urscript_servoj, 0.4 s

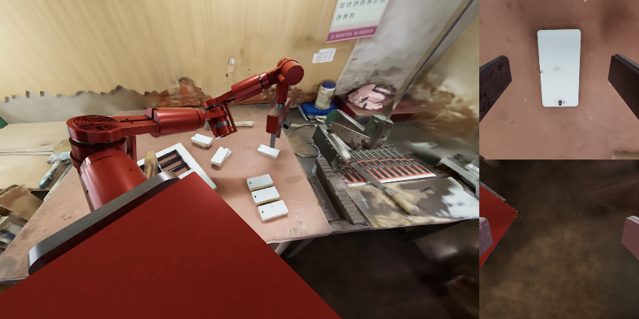R joints 165 -53 -104 -110 85 149 18, 369 -404 144, 22 4 -97, 61 -79 10, 94. L joints -157 -82 135 -64 -50 109 34, 598 318 94, 3 -6 -100, -95 -31 0, 73. Torso joints 578. Base. Head 46 47. Camera 95 42 559, 48 48 -74, 71 -70 1
servoj([2.8866, -0.9241, -1.8162, -1.9285, 1.4877, 2.5959, 0.3120]) # right
rq_move(0) # right
servoj([-2.7326, -1.4241, 2.3510, -1.1154, -0.8718, 1.8973, 0.5902]) # left
rq_move(57) # left
set_torso([0.578])
set_base([0.000, 0.000, 0.0000])
set_head([0.7983, 0.8203])

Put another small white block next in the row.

servoj([-2.7146, -1.4223, 2.3587, -1.1190, -0.8655, 1.8881, 0.5965]) # left
rq_move(56) # left
set_base([0.000, 0.000, -0.0005])
